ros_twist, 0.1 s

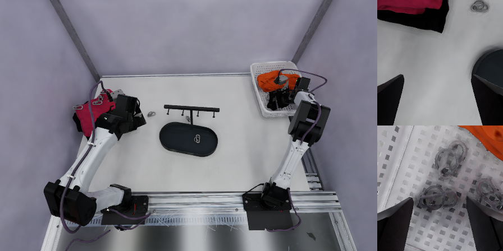R 520 -447 23, 63 31 -71, 43 -90 -1, 65. L 289 275 205, 64 26 -72, 42 -91 5, 84. Camera -177 13 955, 52 1 -86, -1 -100 -2

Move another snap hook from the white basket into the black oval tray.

right_twist: {linear: {x: -0.006, y: 0.003, z: -0.010}, angular: {x: 0.02, y: 0.03, z: -0.03}}
right_gripper: {position: 0.062}
left_twist: {linear: {x: 0.000, y: 0.000, z: 0.000}, angular: {x: 0.00, y: 0.00, z: 0.00}}
left_gripper: {position: 0.084}
